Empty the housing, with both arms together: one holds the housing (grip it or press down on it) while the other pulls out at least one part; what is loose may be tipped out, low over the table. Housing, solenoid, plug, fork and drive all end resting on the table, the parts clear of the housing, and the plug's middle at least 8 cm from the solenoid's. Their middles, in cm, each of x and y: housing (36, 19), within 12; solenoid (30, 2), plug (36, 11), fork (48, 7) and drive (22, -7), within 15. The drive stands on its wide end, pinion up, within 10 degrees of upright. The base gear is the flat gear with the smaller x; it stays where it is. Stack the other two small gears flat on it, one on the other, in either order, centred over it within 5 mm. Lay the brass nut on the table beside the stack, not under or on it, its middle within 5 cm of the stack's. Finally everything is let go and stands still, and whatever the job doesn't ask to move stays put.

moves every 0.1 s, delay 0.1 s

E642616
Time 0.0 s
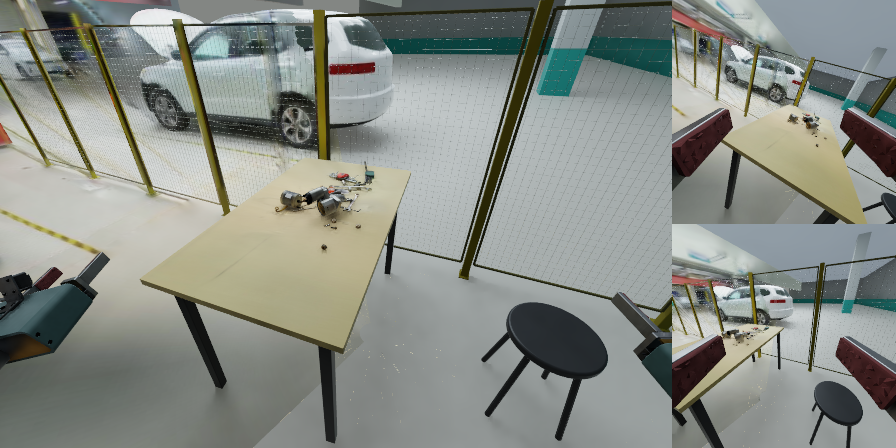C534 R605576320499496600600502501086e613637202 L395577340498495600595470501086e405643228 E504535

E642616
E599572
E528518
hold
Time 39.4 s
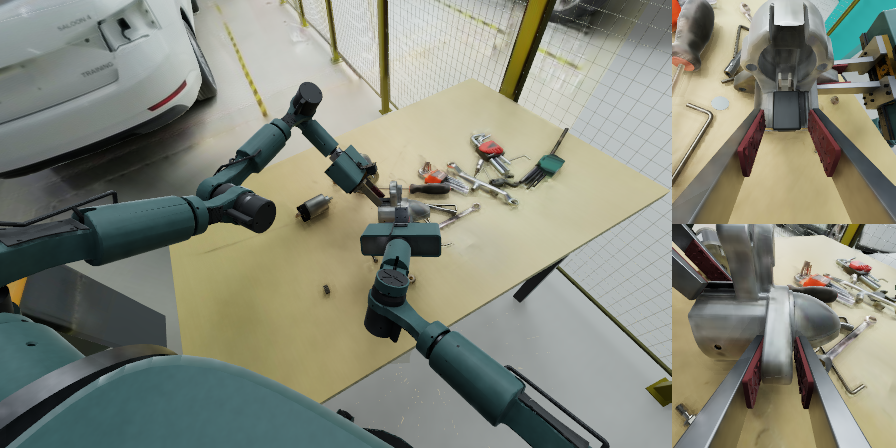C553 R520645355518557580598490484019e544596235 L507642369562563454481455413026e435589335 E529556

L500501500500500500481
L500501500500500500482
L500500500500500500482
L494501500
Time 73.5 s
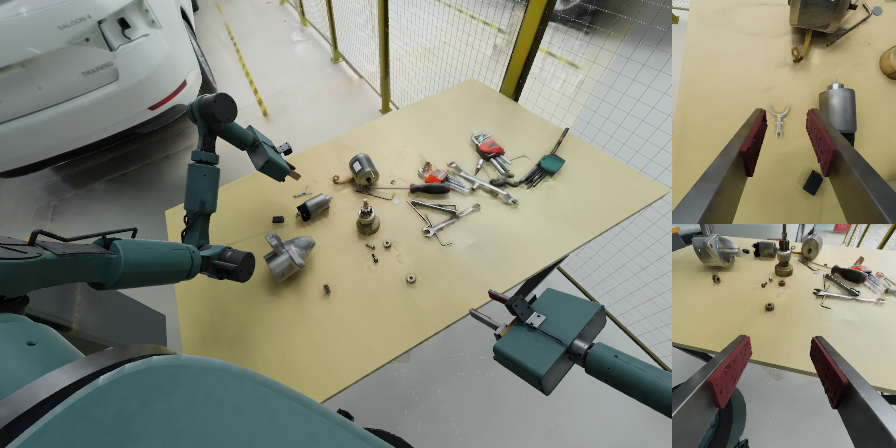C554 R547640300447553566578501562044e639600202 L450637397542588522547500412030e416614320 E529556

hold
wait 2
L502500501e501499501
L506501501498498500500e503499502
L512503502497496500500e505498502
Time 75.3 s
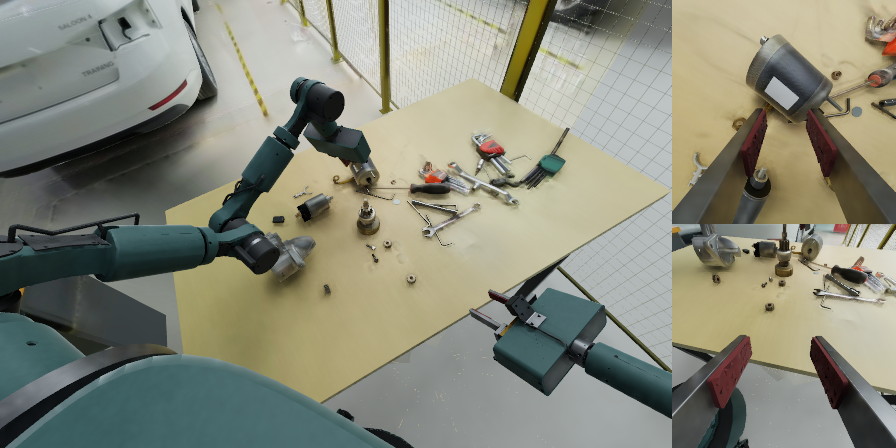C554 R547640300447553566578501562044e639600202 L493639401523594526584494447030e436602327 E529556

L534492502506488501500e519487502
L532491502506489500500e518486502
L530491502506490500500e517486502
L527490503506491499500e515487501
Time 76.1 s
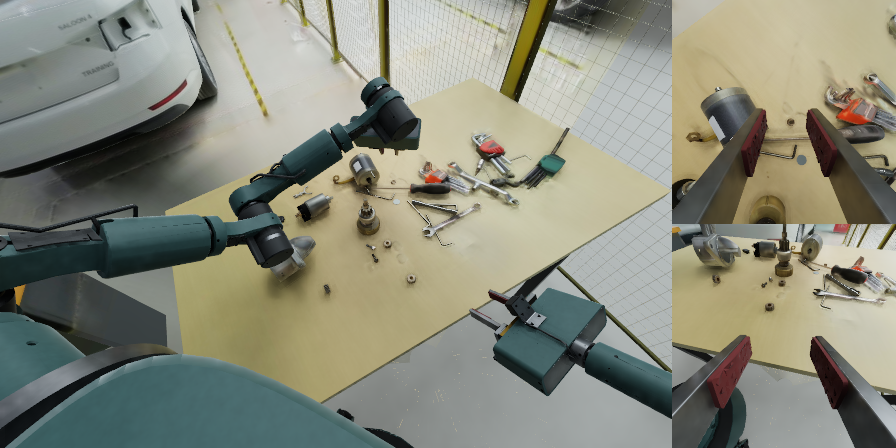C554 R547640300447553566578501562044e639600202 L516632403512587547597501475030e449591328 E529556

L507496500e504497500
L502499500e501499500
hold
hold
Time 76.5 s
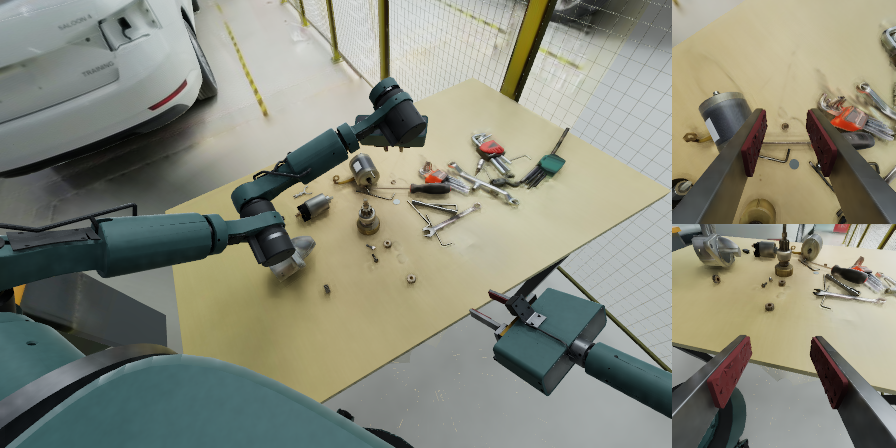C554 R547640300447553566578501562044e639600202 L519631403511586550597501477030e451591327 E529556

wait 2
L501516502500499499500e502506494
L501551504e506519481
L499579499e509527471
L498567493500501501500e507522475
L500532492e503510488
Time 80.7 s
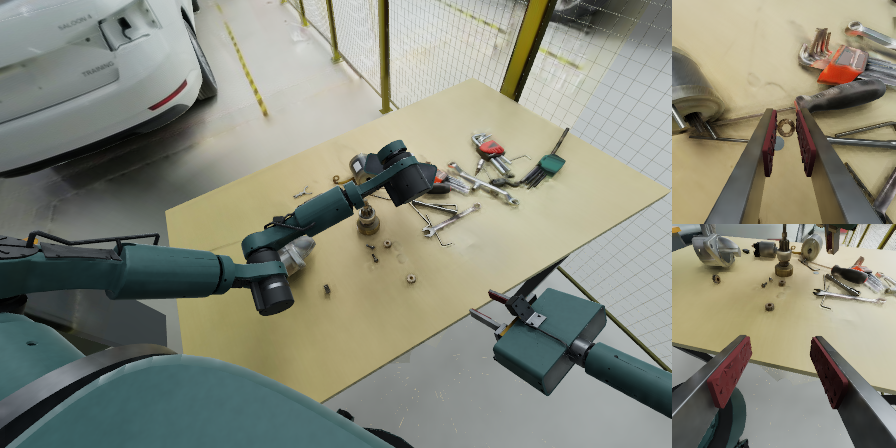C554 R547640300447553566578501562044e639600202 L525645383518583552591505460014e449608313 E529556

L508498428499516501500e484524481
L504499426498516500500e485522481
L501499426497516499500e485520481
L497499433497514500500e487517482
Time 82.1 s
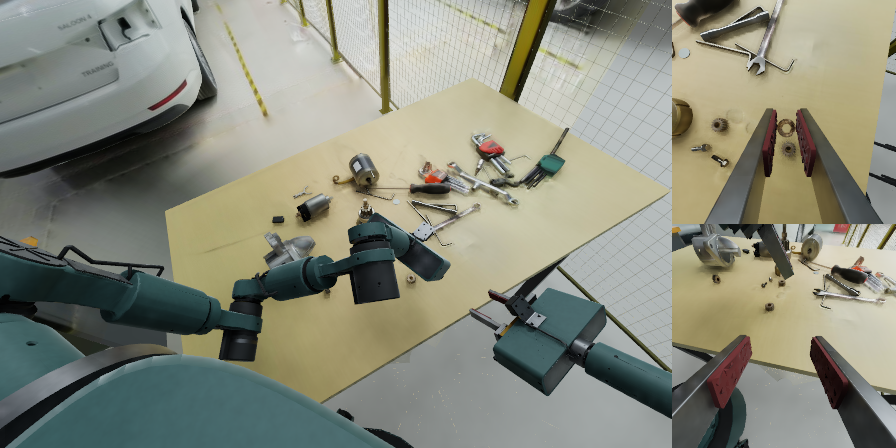C554 R547640300447553566578501562044e639600202 L526643330538585535568501426014e437624299 E529556

L498546499e479511491
L497523499e489506495
L499505500
hold
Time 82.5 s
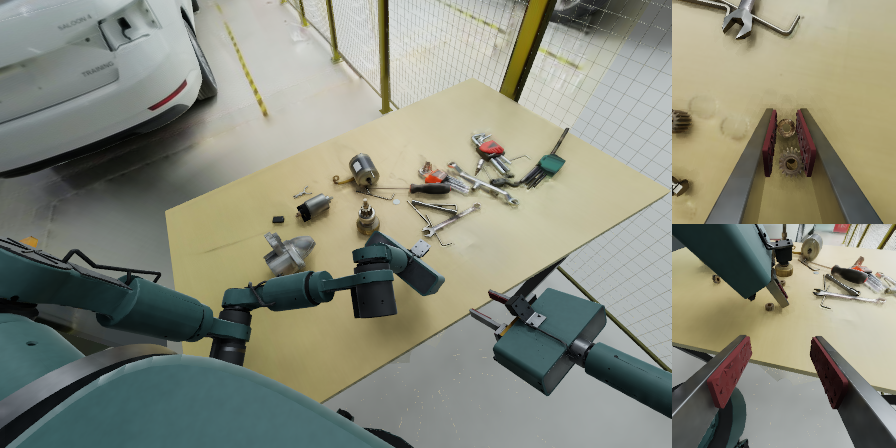C554 R547640300447553566578501562044e639600202 L525657329537586535567501426014e432627296 E529556

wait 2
L500503500
L500505500
L500506500e502506482
L500506500e503507477
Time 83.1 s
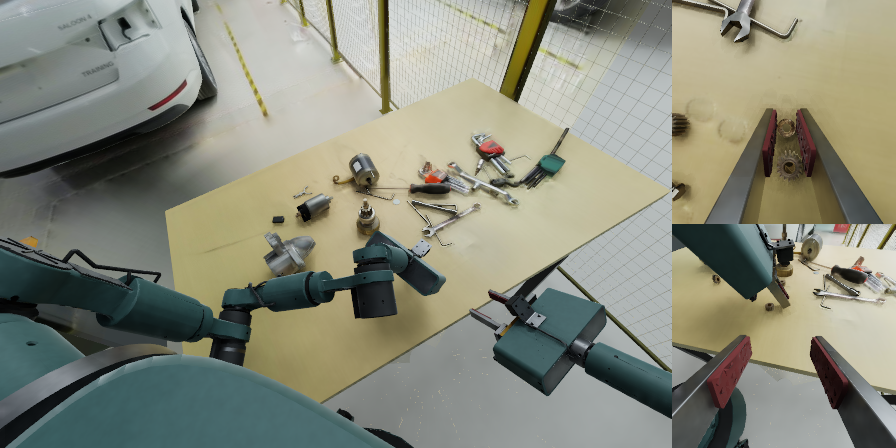C554 R547640300447553566578501562044e639600202 L526657329538586535567501426014e432627295 E529556

L500504499500500500520
L500501499500500500520
L500500500500500500509
hold
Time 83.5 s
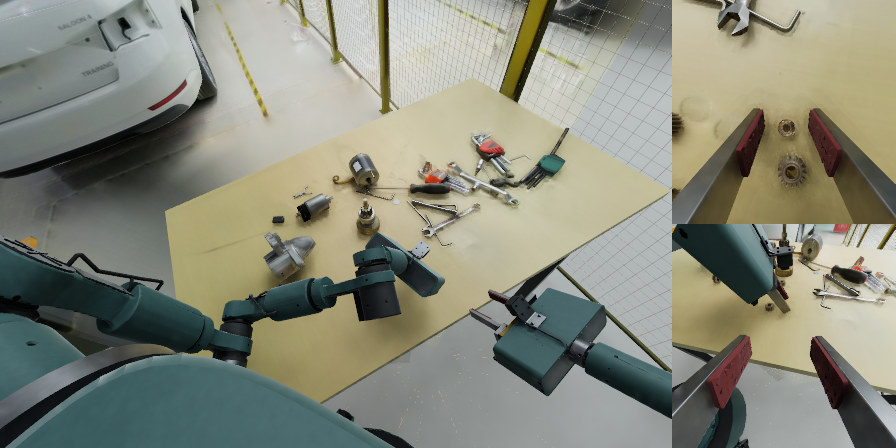C554 R547640300447553566578501562044e639600202 L526659329538586535567501426034e432628291 E529556

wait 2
L500494500
L499488500
L500486500
L500486500e511500487
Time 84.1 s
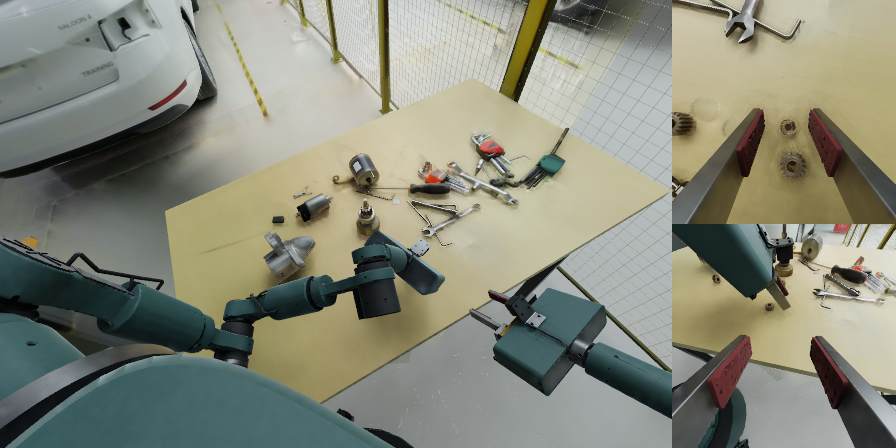C554 R547640300447553566578501562044e639600202 L525657329537586535568501426034e433628291 E529556

L500488500e511501483
L498489499
L496488499
L496487499
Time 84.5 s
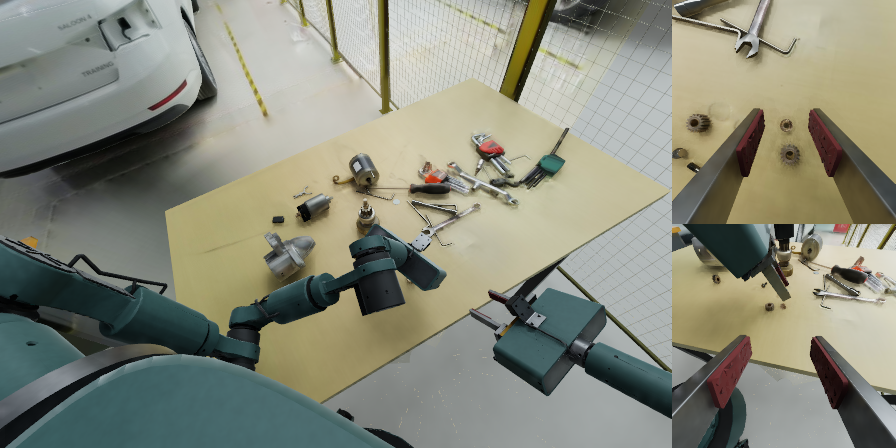C554 R547640300447553566578501562044e639600202 L525651329538586535567501426034e437628287 E529556

L496487499e507500491
L496489499e508500488
L498495499
hold
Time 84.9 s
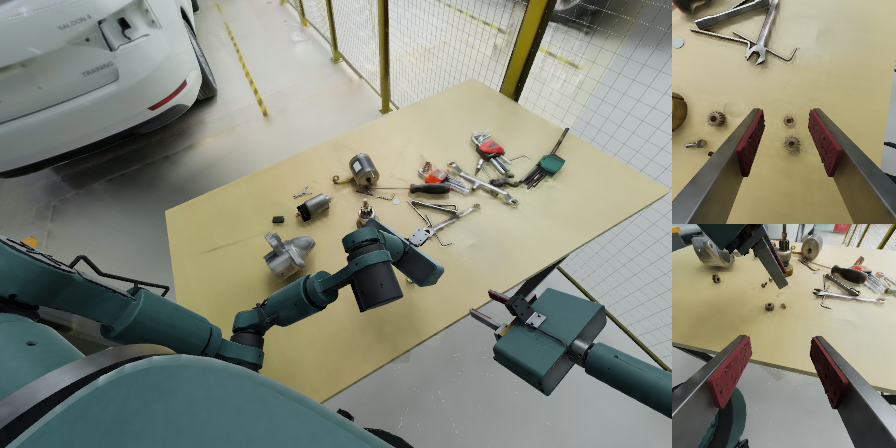C554 R547640300447553566578501562044e639600202 L524645329538586535567501426034e439628285 E529556

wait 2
L499501500e500500501
L498503497498501502500e500499505
L497505493495503504500e501497510
L494508492494504505500e499496515
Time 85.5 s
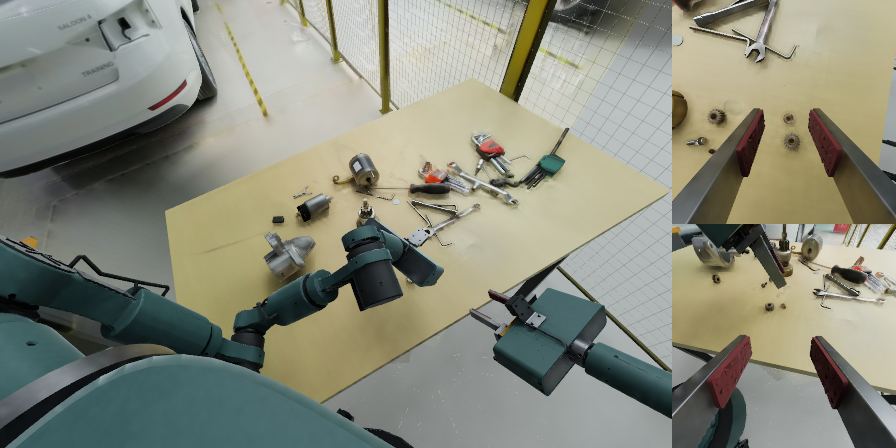C554 R547640300447553566578501562044e639600202 L523646328537587533566500425034e439627286 E529556

L490510490493505507500e498495520
L486510488492506509500e498493523
L482509488491506511500e499491526
L478507488490507513500e499489528
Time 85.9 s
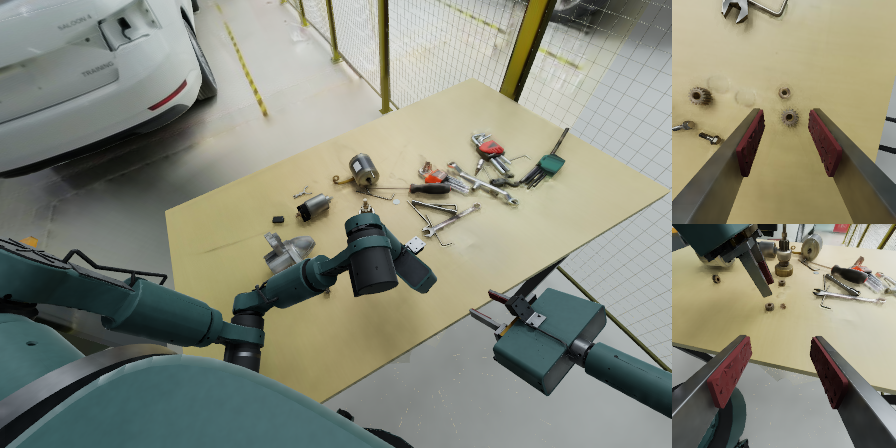C554 R547640300447553566578501562044e639600202 L518650323528594519560499420034e439625294 E529556

L472504491491508515500e498487530
L468501493491507515500e497486530
L464497494491507516500e496484531
L460493497491507517500e496482531
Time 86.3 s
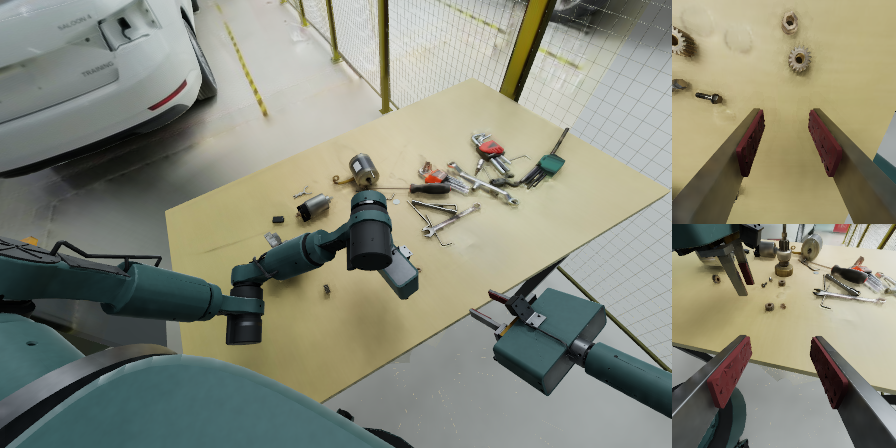C554 R547640300447553566578501562044e639600202 L505652318507600503551499414034e438619307 E529556

L459489499492507517500e496482529
L460485501493507516500e496481527
L461482504494506516500e495481526
L463481505494505515500e495481523
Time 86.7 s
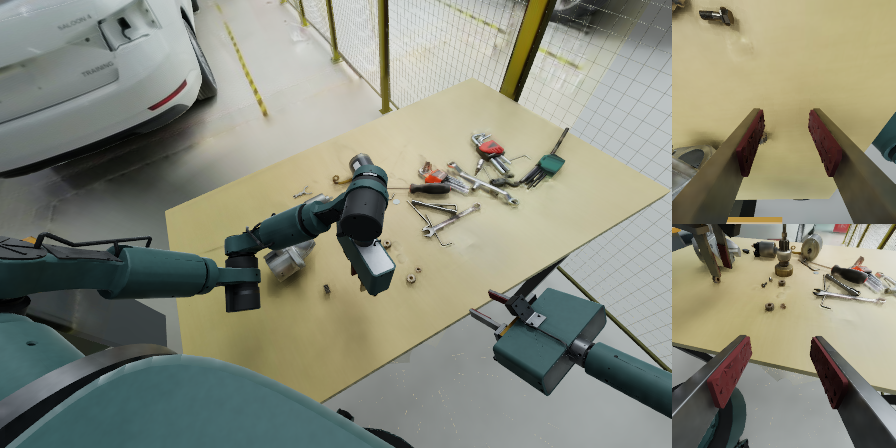C554 R547640300447553566578501562044e639600202 L490647317485599492543500410034e436612317 E529556

L467480506495505513500e495483519
L471481506496504511500e495485516
L477484505497503508500e496488513
L483488505498503506500e496491510
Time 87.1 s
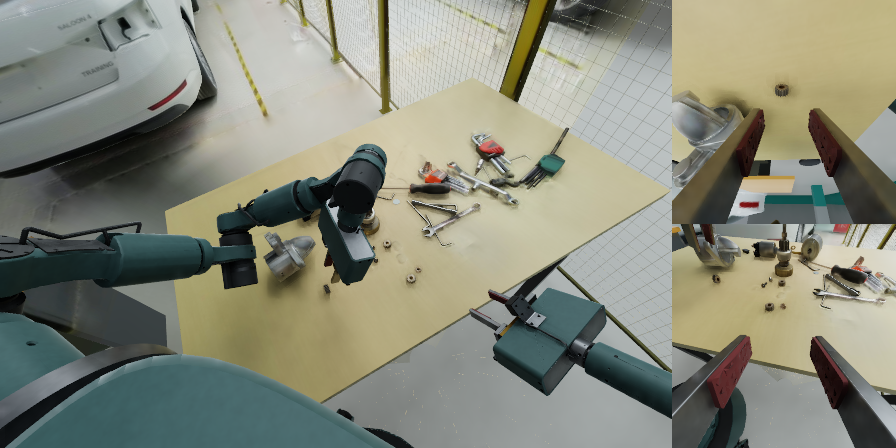C554 R547640300447553566578501562044e640600202 L475639320463592487535500406034e435605326 E529556

L490493503499501504500e498495505
L496497501e499498502
hold
hold
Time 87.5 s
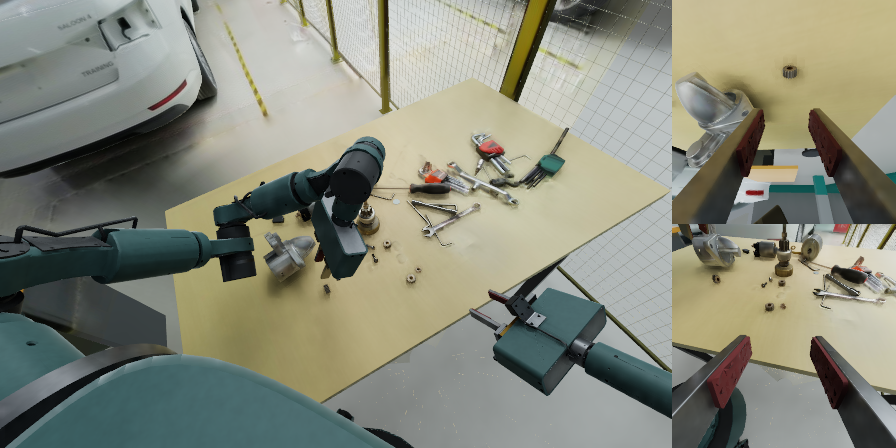C554 R547640300447553566578501562044e640600202 L471636321459590486533501406034e434603328 E529556

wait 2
L501504500e500503498
L504512501500500499500e501510491
L506521501499500498500e502519482
L505529500e502525474
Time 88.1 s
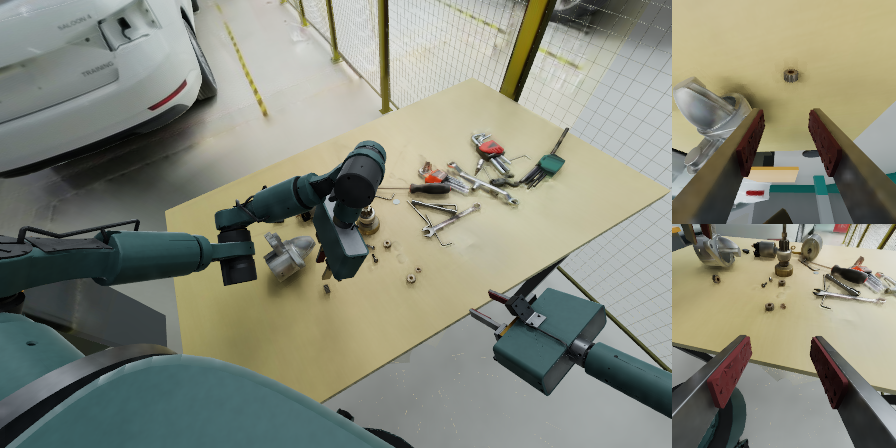C554 R547640300447553566578501562044e640600202 L472639321459590486533500406034e434605326 E529556

L502533498500500499500e502527469
L499533496e502527467
L496530494500499502500e502523468
L494524493e502517474
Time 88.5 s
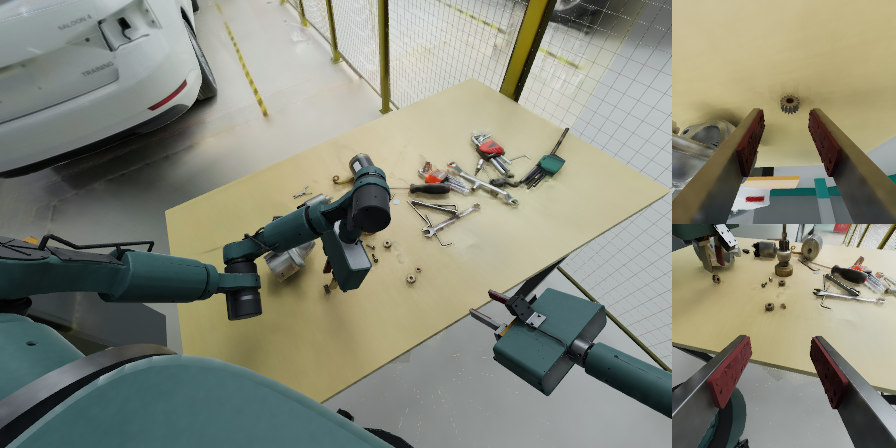C554 R547640300447553566578501562044e639600202 L472652320460591486533500406034e435615314 E529556

L495514495e500510484
L498506498e500504494
hold
hold
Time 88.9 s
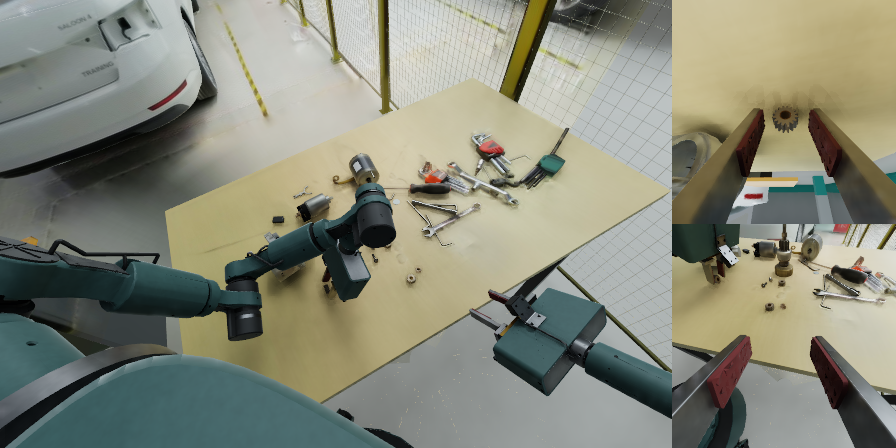C554 R547640300447553566578501562044e639600202 L471658319459590485534500406034e435620307 E529556

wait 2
L501505501
L501510502
L500506501500501501495
L500501500500501501495
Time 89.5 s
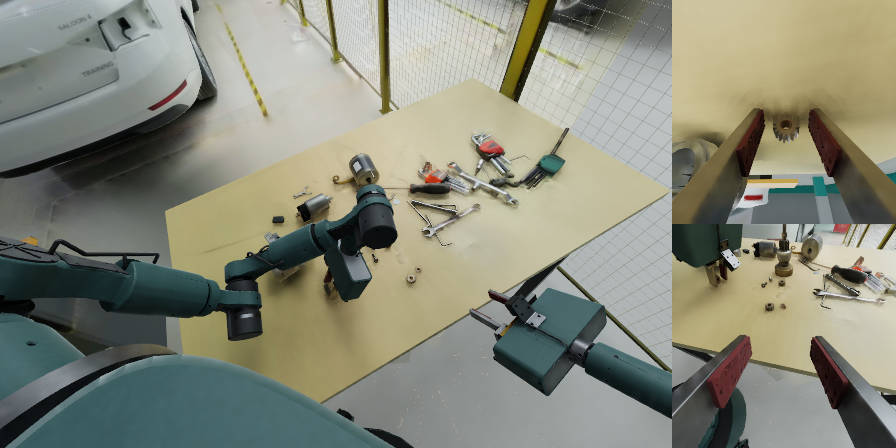C554 R547640300447553566578501562044e639600202 L471660319459590485533500406033e435620307 E529556

L500500500500500500489
L500500500500500500489
L500500500500500500489
L500500500500500500489
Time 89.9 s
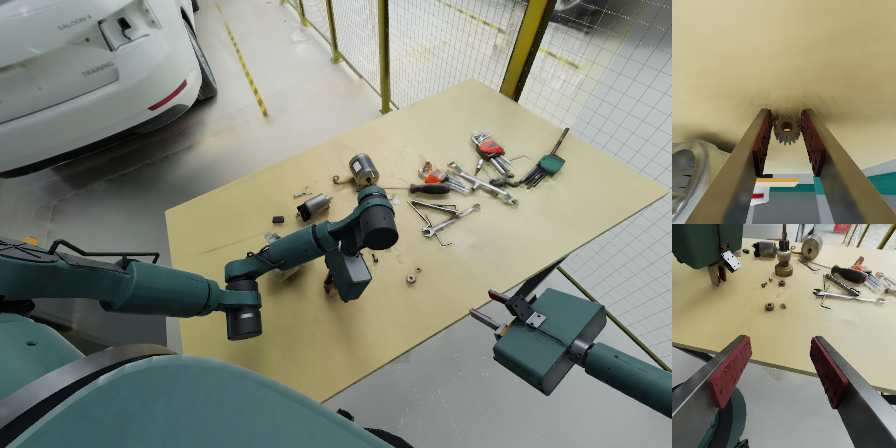C554 R547640300447553566578501562044e639600202 L471660319458590485533500406021e435620308 E529556

L500500500500500500490
L500500500500500500495
L500500500500500500495
L500494500500500500495
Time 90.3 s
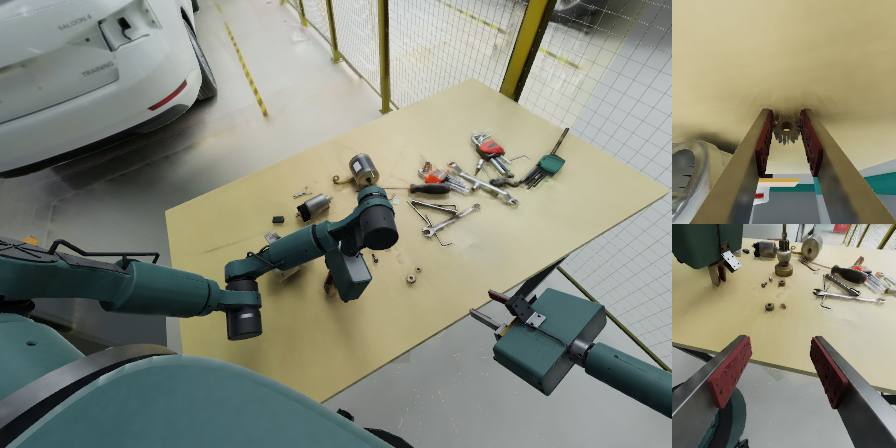C554 R547640300447553566578501562044e639600202 L471660319458590485533500406019e435620308 E529556

L501489500500499500505
L501487500
L501486500e501495508
L501486500501500499500e500494509
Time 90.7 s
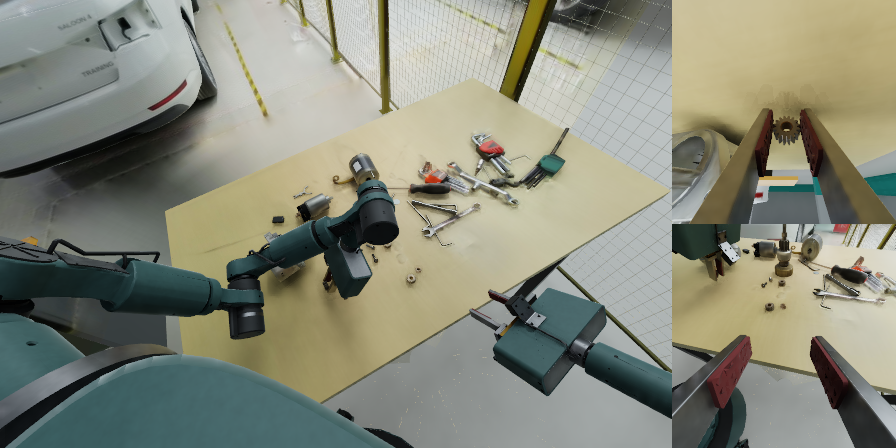C554 R547640300447553566578501562044e639600202 L472656319458590485534500406019e437619308 E529556

L501486500
L501492500
L503493501503499494500
L504490501506498489500
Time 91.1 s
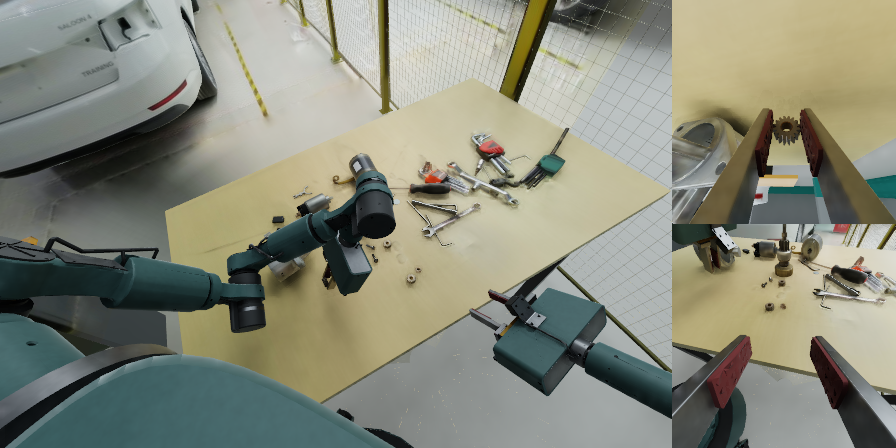C554 R547640300447553566578501562044e639600202 L472651320459590486534501406019e437617310 E529556

L504490500507497488500e484503505
L505490501508497487500e482503507
L505490501508498487500
L506490501508497487500
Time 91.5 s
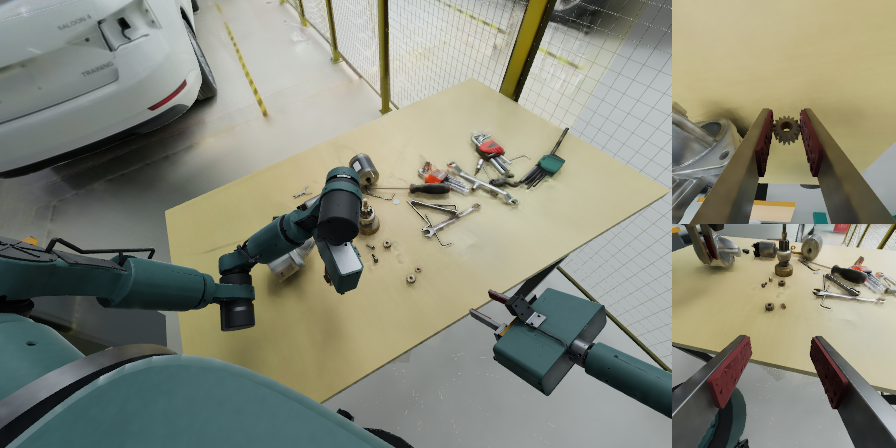C554 R547640300447553566578501562044e639600202 L475646320479598496538504408019e431619311 E529556

L506490501507497487500
L506489501507497487500
L503494500505498493500
hold
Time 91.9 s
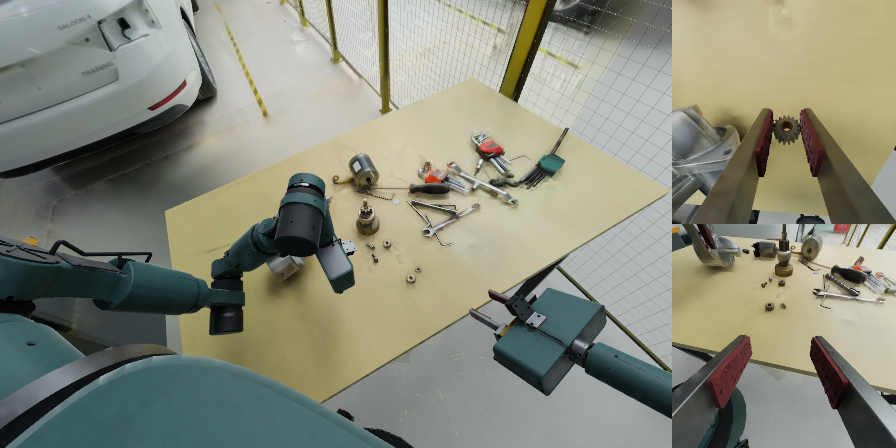C554 R547640300447553566578501562044e640600202 L477641320497600506543507410019e427621310 E529556

hold
hold
hold
L502501499499500499500e501501499
L508504496498500497500e501503495
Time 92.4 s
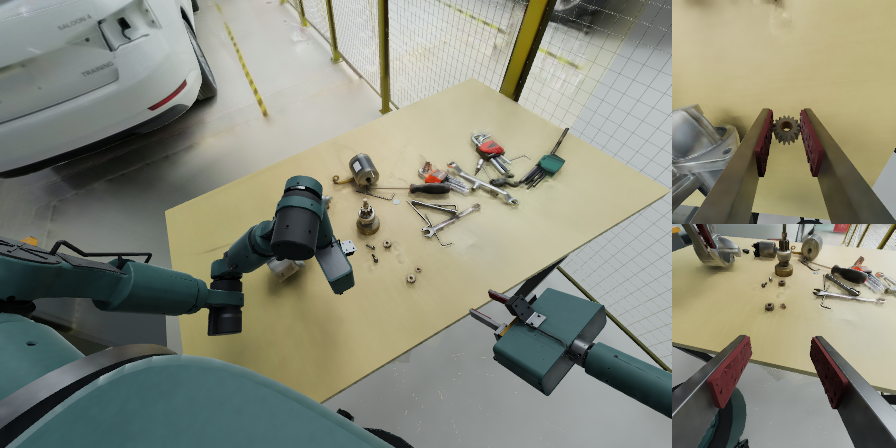C554 R547640300447553566578501562044e640600202 L477641320498600507543507410019e426621310 E529556

L516507492498500494500e502506489
L524509488497500491500e502509484
L531511485496500489500e502511479
L536512483495500486500e502512473
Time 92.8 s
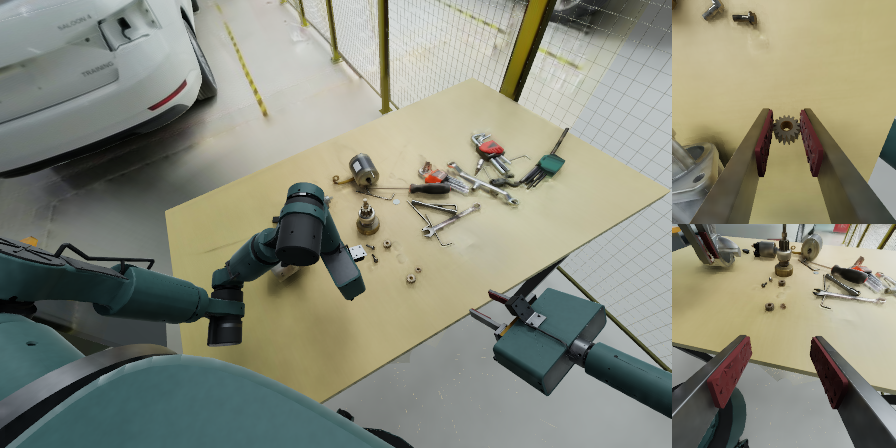C554 R547640300447553566578501562044e639600202 L486644316509600503544499410019e427624304 E529556

L540511482495499484500e502513468
L544510483496498483500e502513464
L545507485497497481500e502512460
L544505488499496481500e501511456
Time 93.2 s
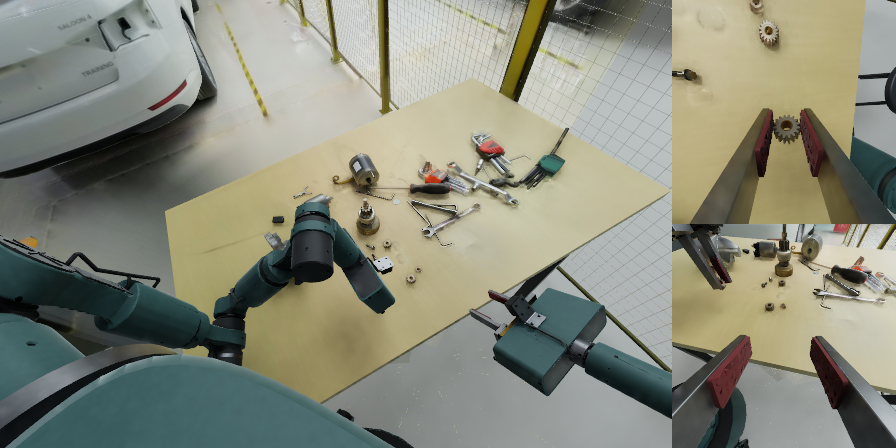C554 R547640300447553566578501562044e639600202 L501648310530595498543485411019e428629293 E529556

L542503492500495481500e502509454
L539502497501494481500e502506452
L533500502503493483500e502503452
L527499506505492484500e502500451
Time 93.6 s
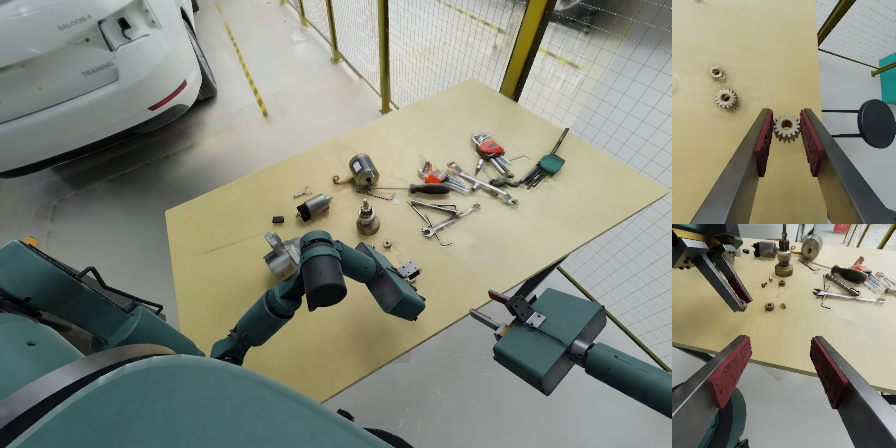C554 R547640300447553566578501562044e639600202 L522649308559581503543472414020e429633271 E529556

L521499510507491486500e502497450
L515499513508490488500e502494452
L508500515509490490500e502491453
L502501516511490492500e502488455
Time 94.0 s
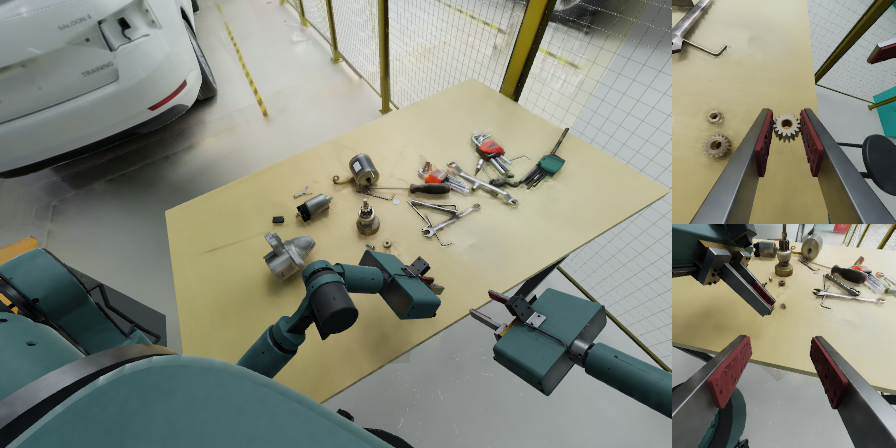C554 R547640300447553566578501562044e639600202 L530648313573565521548472417020e430631251 E529556

L497502515511490494500e502486457
L492502514511491496500e503485462
L489502512511492498500e503484466
L487502510511492499500e504484469
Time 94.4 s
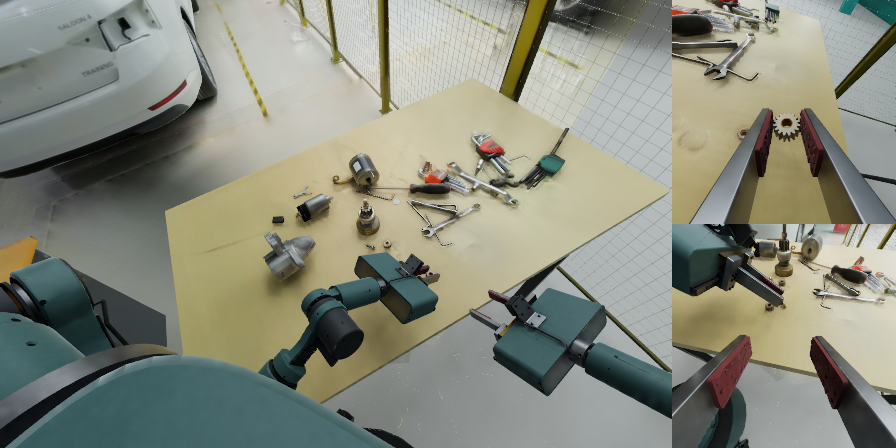C554 R547640300447553566578501562044e639600202 L529648320574553542558482420020e431625234 E529556

L487501508510493500500e503485473
L487502506509495501500e504486478
L489501505508496502500e504488482
L491501503506496502500e503490486
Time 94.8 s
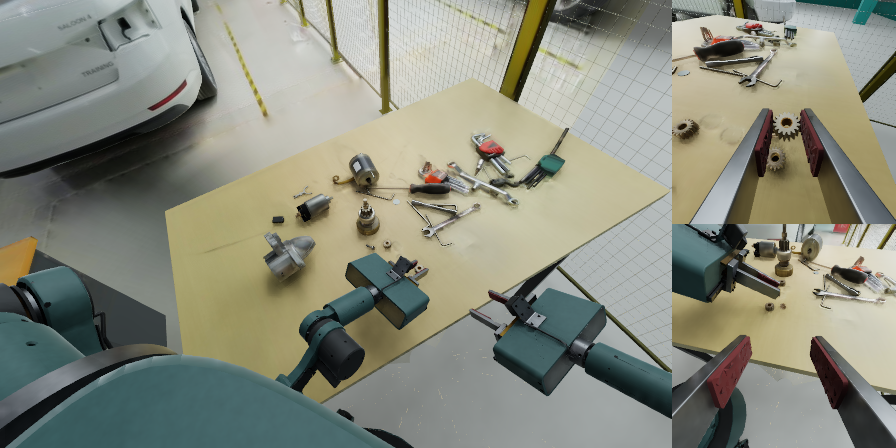C554 R547640300447553566578501562044e639600202 L524648324570547555564493424020e432620224 E529556

L493500501504498501500e502493490
L496501500e501495494
Le501498498
hold
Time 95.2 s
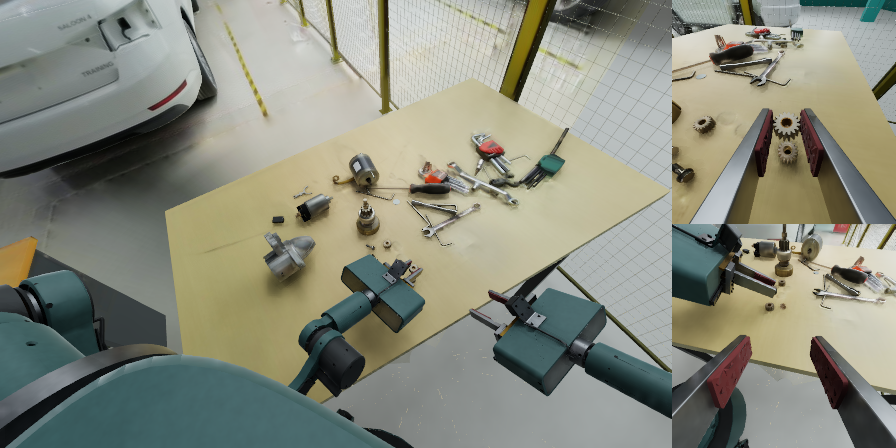C554 R547640300447553566578501562044e639600202 L521649324567544560567500426020e433617219 E529556

hold
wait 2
L499505498e499499498
L497515495e495499496
L496517494e493499496
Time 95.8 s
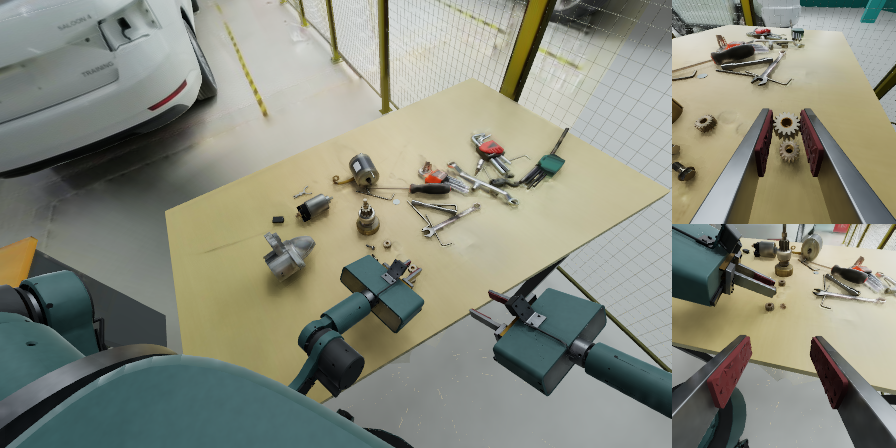C554 R547640300447553566578501562044e639600202 L521649325567544560567500426020e433616219 E529556

L497509496e496500498
L499502499
hold
hold
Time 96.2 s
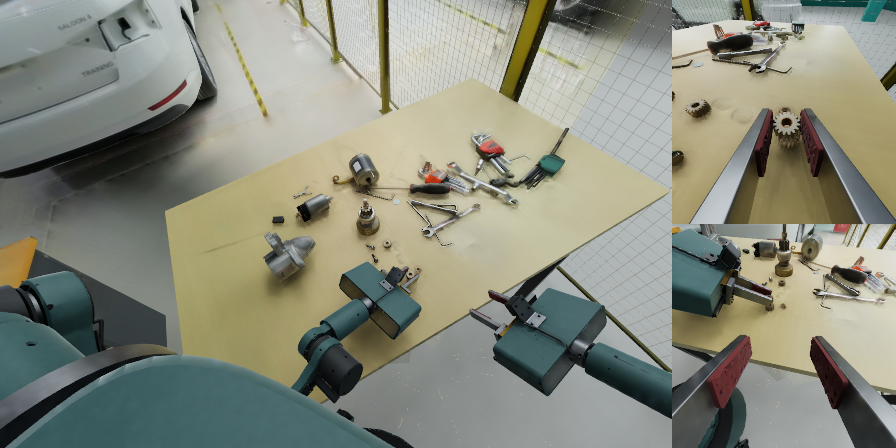C554 R547640300447553566578501562044e639600202 L519654323566544560567500426020e432616218 E529556

hold
L501501499e502498498
L502503499e503497498
L501503499e502499499
Le500499499
hold
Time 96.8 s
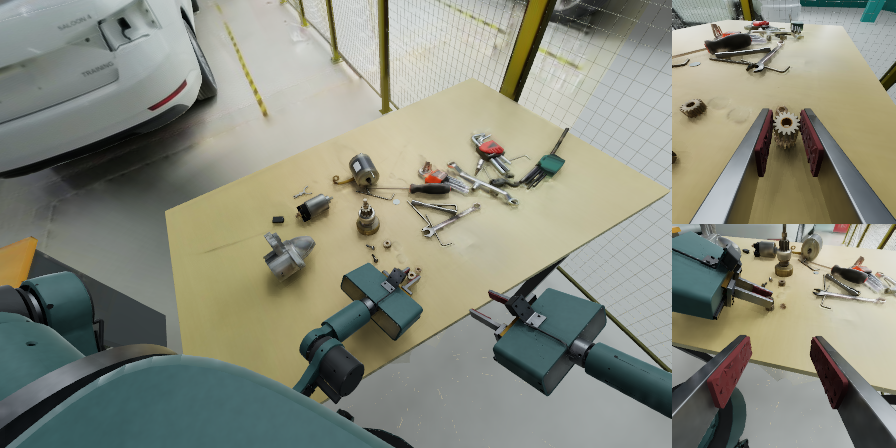C554 R547640300447553566578501562044e639600202 L520654323567544560567500426020e432616217 E529556

hold
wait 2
L500500500501500500515
L500500500501500500515
L500501500500500500506
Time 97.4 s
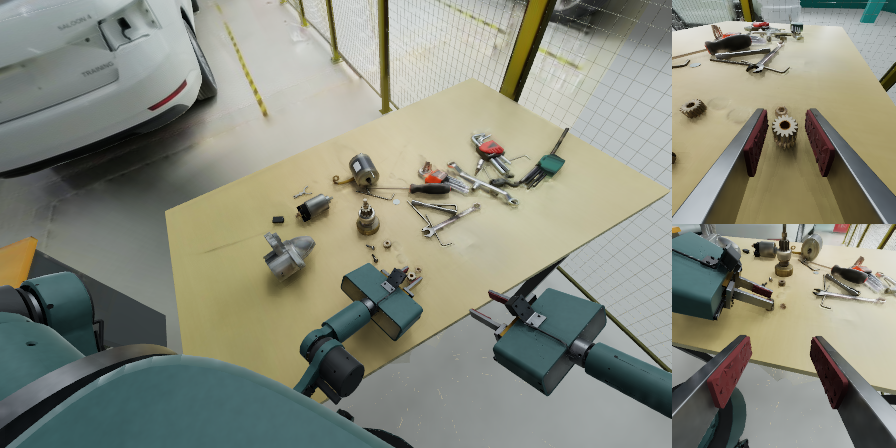C554 R547640300447553566578501562044e639600202 L520654323567544560567500426031e432615217 E529556

hold
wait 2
L500494501
L500488501
L500486501
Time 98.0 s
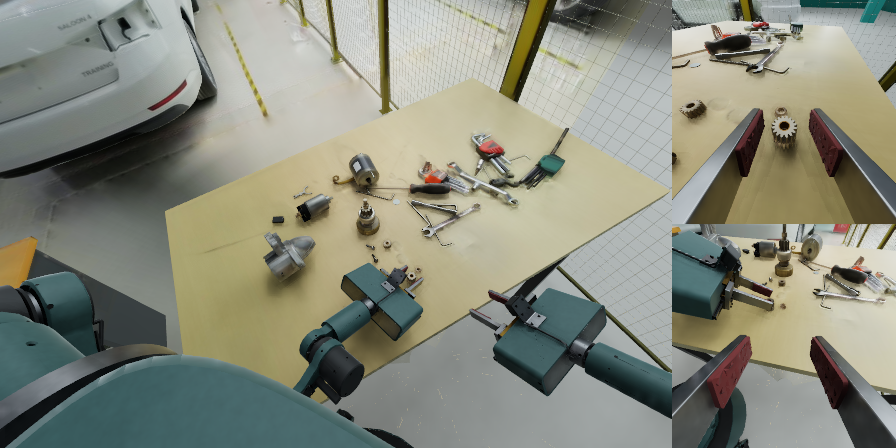C554 R547640300447553566578501562044e639600202 L520653322567544560567499426034e432615217 E529556

L499487501
L499486501
L500486501
L500488501
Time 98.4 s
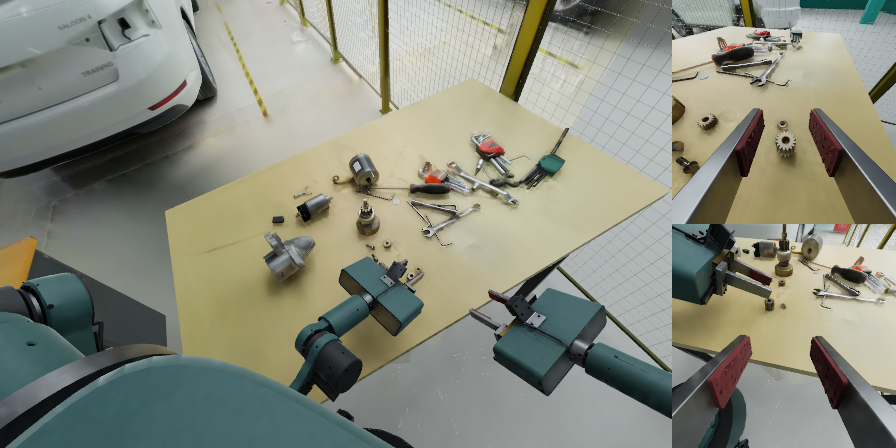C554 R547640300447553566578501562044e639600202 L520647323567544560567499426034e433615217 E529556

L499488503
L498488505
L497488506
L498487506
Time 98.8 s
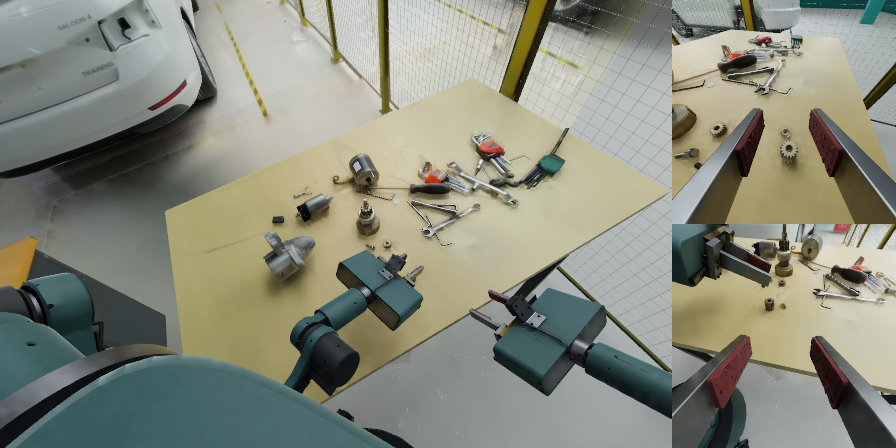C554 R547640300447553566578501562044e639600202 L519642324567544560567499426034e435614217 E529556

L498487505
L498487506
L498488506
L498488505
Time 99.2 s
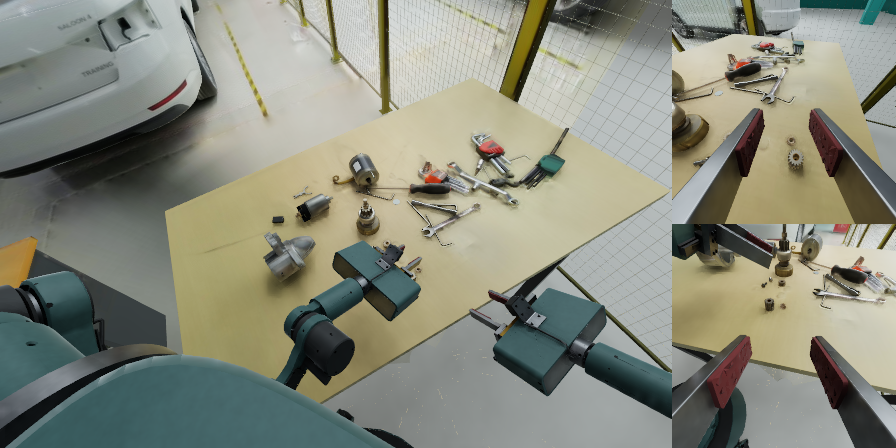C554 R547640300447553566578501562044e639600202 L518637327567544560567499426034e436615219 E529556

L498488505
L498488506
L498487507
L498488506
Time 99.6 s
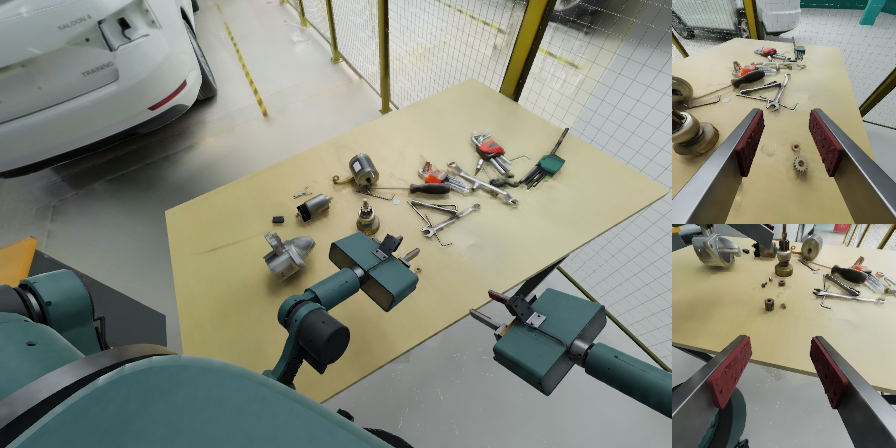C554 R547640300447553566578501562044e639600202 L518632329567544560567499426034e438616220 E529556

L498487506
L498488506
L499493503
L500498501
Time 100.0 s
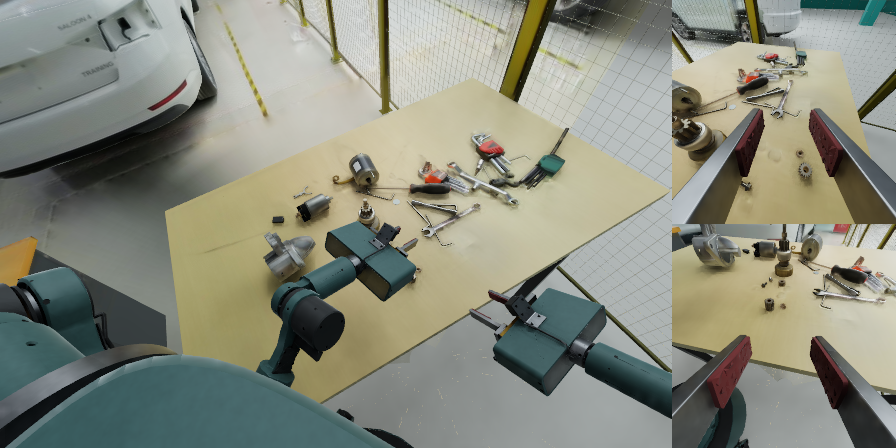C554 R547640300447553566578501562044e639600202 L517626331567544560567499426034e441616223 E529556

hold
hold
L500506502e500501502
L501520507500502502500e495508510
L498535516499503503500e490516520
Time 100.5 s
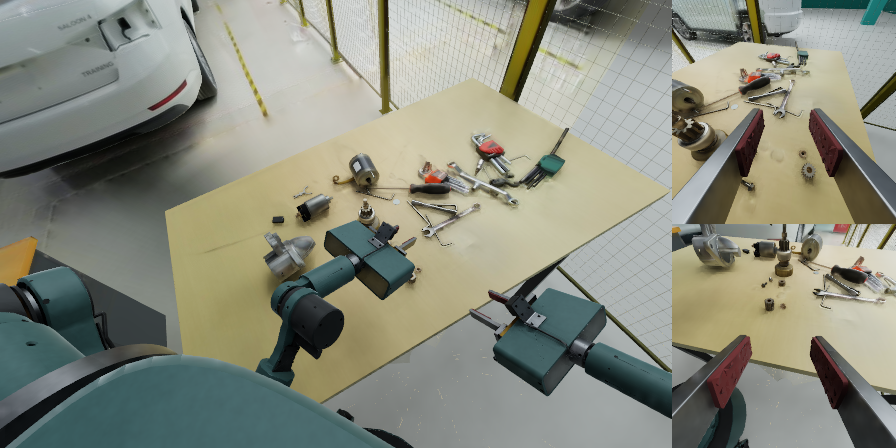C554 R547640300447553566578501562044e639600202 L516629333567544560567500426034e440617224 E529556

L490543526499501502500e487519527
L483541534499499501500e486518529
L480532535498498500500e490515527
L485518525499498500500e494509518
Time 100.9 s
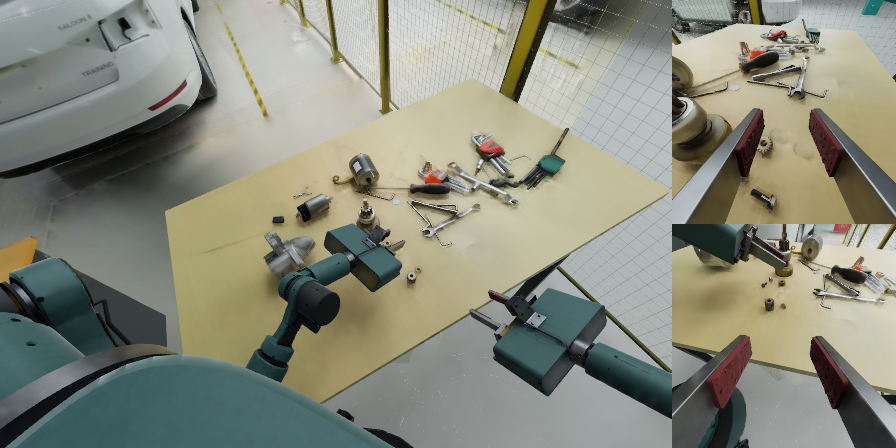C554 R547640300447553566578501562044e639600202 L511646344566548558566500425034e436624234 E529556

L495505510e497503507
hold
hold
hold
